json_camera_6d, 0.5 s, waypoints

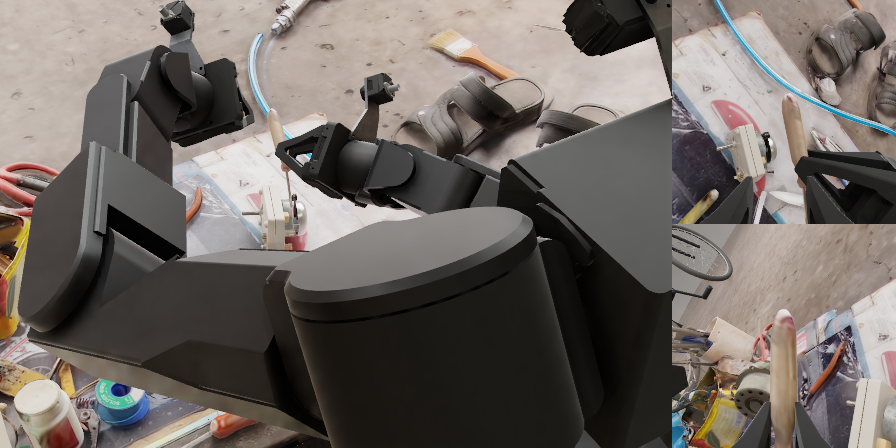R -53 -80 1289, -78 -20 59, 52 30 80, 12. L -110 -114 1244, 42 11 90, 89 -24 -39, 29. Camera 945, 0 -75 -67
{"right": {"position": [-0.053, -0.080, 1.289], "rotation": [0.335, -0.933, 0.130, 0.525, 0.299, 0.797], "gripper": 0.012}, "left": {"position": [-0.110, -0.114, 1.244], "rotation": [-0.171, -0.964, 0.202, 0.890, -0.239, -0.389], "gripper": 0.029}}

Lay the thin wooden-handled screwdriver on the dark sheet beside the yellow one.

{"right": {"position": [-0.065, -0.068, 1.278], "rotation": [0.429, -0.885, 0.183, 0.404, 0.369, 0.837], "gripper": 0.007}, "left": {"position": [-0.098, -0.111, 1.250], "rotation": [-0.243, -0.943, 0.226, 0.860, -0.318, -0.399], "gripper": 0.030}}
